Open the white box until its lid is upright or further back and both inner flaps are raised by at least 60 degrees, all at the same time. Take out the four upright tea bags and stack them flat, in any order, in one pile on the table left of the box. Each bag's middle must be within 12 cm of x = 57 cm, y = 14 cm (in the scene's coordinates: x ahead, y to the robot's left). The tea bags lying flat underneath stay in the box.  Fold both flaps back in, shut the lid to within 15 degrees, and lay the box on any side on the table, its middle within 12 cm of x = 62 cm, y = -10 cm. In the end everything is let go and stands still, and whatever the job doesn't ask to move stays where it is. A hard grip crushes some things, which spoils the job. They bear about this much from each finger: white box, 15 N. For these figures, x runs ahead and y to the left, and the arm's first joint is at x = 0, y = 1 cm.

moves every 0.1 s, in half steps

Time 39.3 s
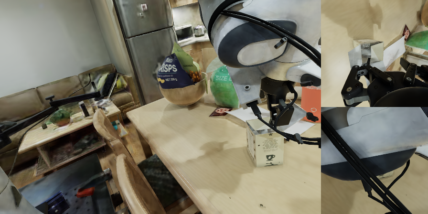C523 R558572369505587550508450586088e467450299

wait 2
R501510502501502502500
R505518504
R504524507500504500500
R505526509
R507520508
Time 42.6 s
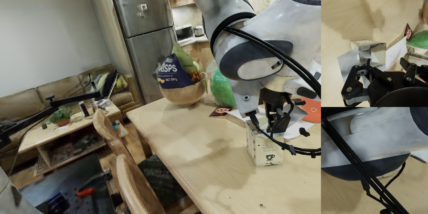C523 R559579372505586551510449586088e471454300

hold
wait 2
R500500500
R500500504497500499500
R498498508
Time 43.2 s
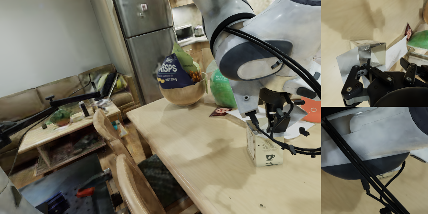C523 R559579373505586550509449586088e471454300

R498496508497498499500
R498494505
R497492504
R498488501
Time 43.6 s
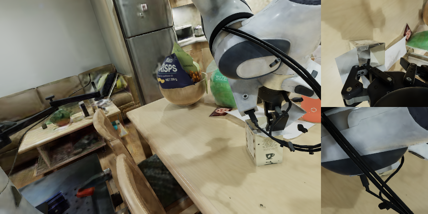C523 R559579374505586550509449586088e471454301

R497484499
R495480498
R490476499
R488472500
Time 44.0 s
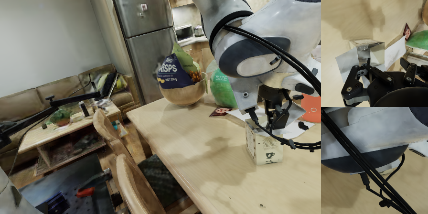C523 R559578375506586550508449586088e471454301

R484468500
R479466503
R474464503
R469464506
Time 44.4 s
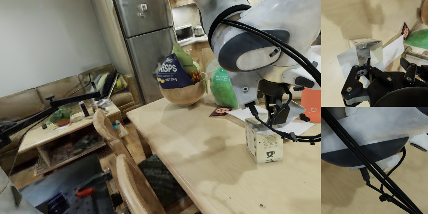C523 R560575375507586550508449586088e470453302

R466464505
R465464508498498505500
R464464509498498505500
R465466511498498505500
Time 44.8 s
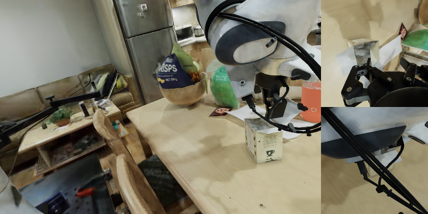C523 R560571377508586550507449586088e468451302

R466468512498498505500
R468470516499498507500
R470470517499498507500
R471474518499498507500
